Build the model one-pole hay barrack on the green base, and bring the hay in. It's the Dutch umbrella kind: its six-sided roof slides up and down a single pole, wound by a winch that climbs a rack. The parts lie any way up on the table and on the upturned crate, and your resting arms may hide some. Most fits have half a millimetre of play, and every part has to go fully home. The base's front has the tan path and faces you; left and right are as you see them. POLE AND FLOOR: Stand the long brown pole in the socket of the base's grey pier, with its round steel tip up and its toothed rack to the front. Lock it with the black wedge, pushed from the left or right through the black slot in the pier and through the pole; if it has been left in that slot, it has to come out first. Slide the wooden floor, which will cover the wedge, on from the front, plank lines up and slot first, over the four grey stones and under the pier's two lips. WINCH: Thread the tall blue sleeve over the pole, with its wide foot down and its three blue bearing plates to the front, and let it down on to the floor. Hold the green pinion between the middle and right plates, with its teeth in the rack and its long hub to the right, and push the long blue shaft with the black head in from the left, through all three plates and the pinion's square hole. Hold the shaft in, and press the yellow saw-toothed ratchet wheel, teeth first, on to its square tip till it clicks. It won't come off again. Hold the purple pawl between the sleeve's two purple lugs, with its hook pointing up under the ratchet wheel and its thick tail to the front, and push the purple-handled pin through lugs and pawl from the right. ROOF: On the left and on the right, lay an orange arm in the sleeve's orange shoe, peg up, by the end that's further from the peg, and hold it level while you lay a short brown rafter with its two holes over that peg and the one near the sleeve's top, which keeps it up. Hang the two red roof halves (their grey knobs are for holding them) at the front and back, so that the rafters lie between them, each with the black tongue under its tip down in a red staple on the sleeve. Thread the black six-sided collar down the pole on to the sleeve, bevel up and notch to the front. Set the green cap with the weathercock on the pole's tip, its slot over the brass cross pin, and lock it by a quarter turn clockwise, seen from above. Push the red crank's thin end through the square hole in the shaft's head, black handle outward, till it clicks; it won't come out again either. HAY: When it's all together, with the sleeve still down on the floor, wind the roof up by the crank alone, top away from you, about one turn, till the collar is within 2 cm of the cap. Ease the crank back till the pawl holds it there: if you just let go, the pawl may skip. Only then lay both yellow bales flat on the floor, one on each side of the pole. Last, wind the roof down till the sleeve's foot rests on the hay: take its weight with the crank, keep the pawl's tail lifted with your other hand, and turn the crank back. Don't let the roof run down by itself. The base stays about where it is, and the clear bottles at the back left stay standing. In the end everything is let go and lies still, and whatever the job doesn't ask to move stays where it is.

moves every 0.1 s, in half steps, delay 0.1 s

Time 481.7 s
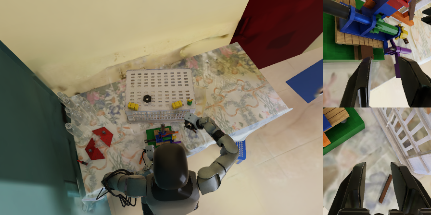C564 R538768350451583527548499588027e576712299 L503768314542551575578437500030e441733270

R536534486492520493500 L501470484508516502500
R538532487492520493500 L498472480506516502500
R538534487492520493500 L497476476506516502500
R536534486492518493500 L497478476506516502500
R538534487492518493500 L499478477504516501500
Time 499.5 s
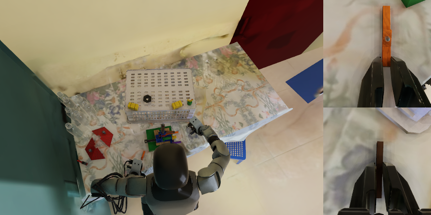C564 R550790352469587539577500563006e569723298 L469791298520570569596499473009e433722262

L511498499
L511498499
L511498499
L511498499
L511498499
L509498499
L506498500
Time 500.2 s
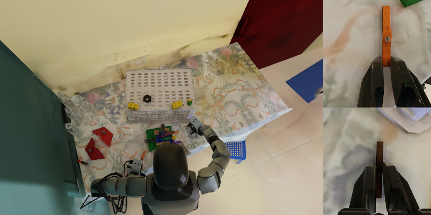C564 R550790352469587539577500563007e569723298 L470791298522570568596498471009e433722262

L504500501
L504500501
hold
hold
R501488498 L502486501
R501476498 L502474501
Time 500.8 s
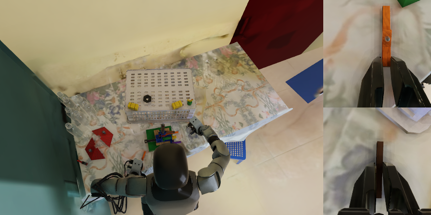C564 R550790352470587538577499563007e570722297 L470790298522570568596498471009e432721262

R494468498 L504466499
R488470498 L507468498
R490472493507492504495 L505472489501510498492
R491472487513486504495 L502476482501518496492
R490472486515482505495 L500478479501520496492
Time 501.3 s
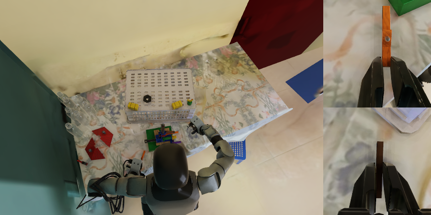C564 R552785350469587539575497566007e575719295 L469784297525570567594499467009e430716262

R483468486518478503495 L505480485502522492492
R485468487521474500495 L506480487504526493492
R488470486521476500495 L505484491504526495492
R483470486521474498495 L501482496503528497492
R482470484523472494495 L503480503503532497492
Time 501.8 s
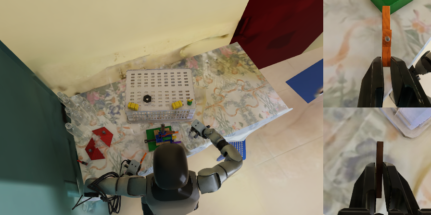C564 R551779346463582544564488576007e581716289 L469780295539567563587496450009e429710262

R483474488521474494495 L503482505503530499492
R481476486519474493495 L503484509503530499492
R480476483521472494495 L500482513504534501492
R482480484519476493495 L497484516504530501492
R478480483517474493495 L497484516503528503492
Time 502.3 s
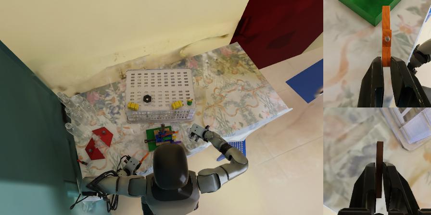C564 R549774343459578548547473584007e585712286 L470776297554566553572496430009e428705264

R476478482517474493495 L496482520501530503492
R478480483517476493495 L493482521503528503492
R476482482517476493495 L490482524501526503492
R476484482517476493495 L490482526501526504492
R475484480517476493495 L488478532502526507492
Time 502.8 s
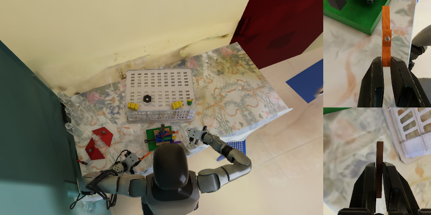C564 R545770340456575550530459586007e586709284 L470772301564566539554497416009e428701265

R481488486510482495495 L491486522503518505492
R483490486509484497495 L490486524503514505492
R483492486509484497495 L491482529501516504492
R478488485512482495495 L491478535503518505492
R478488485512482495495 L487478536503518505492
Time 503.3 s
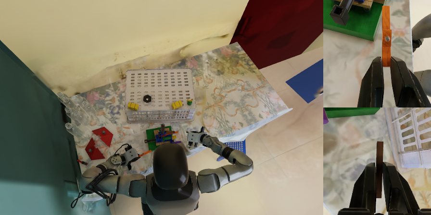C564 R542767337453572550517451586007e587707283 L469769305568568528540499408009e429700267

R483492486509486497495 L489482530503512503492
R486494490508488496495 L494482534503508503492
R485494489507488498495 L497482537503508503492
R485494489507488498495 L500480542503508503492
R486492491507488498495 L497480543503508503492
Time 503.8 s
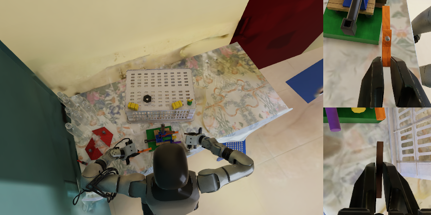C564 R539766335451571550508446584007e587707283 L469766309569570520529499404009e429700269

R485492489507488498495 L497478543504508501492
R485492489507488498495 L497478543504508501492
R483492488508488496495 L497476545504508501492
R488494492505492497495 L497480537
R488494492507492498495 L501484536
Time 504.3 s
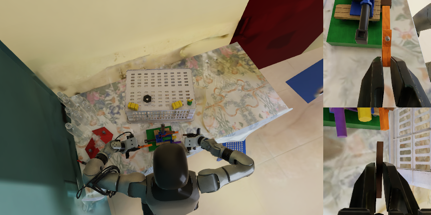C564 R536765333449570550500442582007e588706283 L469763315569571514521499402009e429702273

R488494492507490498495 L509486538504500499492
R485494489509488497495 L513486546
R483494488508486496495 L510486547
R483492488508486496495 L509486547506500500492
R483492488508488496495 L510486547
